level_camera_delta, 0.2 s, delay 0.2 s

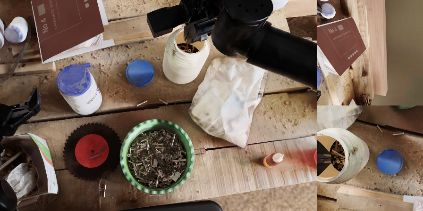R 84 685 393, -10 99 11, -34 -14 93, 3. L -320 616 240, 20 27 94, 98 -3 -20, 107. Camera 898, 0 96 29, 100 0 0

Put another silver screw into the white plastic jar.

R499521502499500500497
